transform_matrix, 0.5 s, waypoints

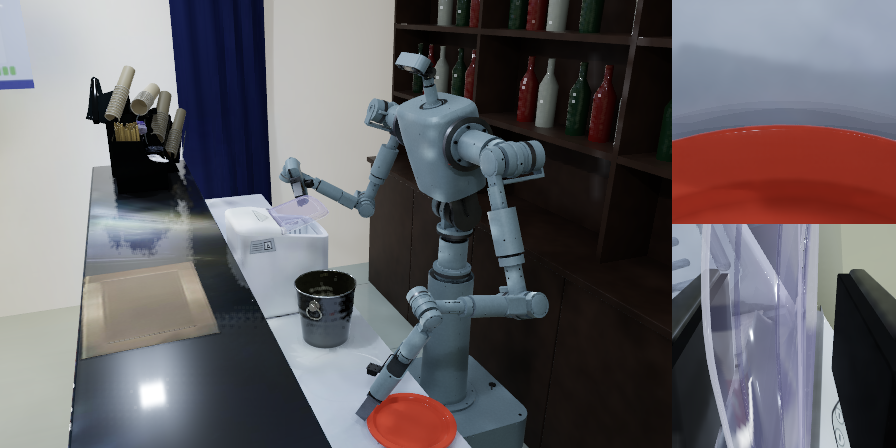R 420 -194 335, 21 96 -17, 31 10 94, 27. L 466 544 25, 32 -34 -88, -73 -69 0, 88. Camera 972 1676 953, -32 -88 -34, -94 34 0
right matrix: -0.926 0.314 0.211 0.420 0.254 0.103 0.962 -0.194 0.280 0.944 -0.175 0.335; gripper: 0.027
left matrix: 0.607 -0.726 0.324 0.466 -0.643 -0.688 -0.337 0.544 0.467 -0.004 -0.884 0.025; gripper: 0.088

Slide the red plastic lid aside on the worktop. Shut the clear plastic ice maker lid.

right matrix: -0.975 0.123 0.187 0.413 0.205 0.156 0.966 -0.194 0.089 0.980 -0.178 0.304; gripper: 0.026
left matrix: 0.611 -0.723 0.321 0.440 -0.642 -0.691 -0.334 0.572 0.463 -0.002 -0.886 0.024
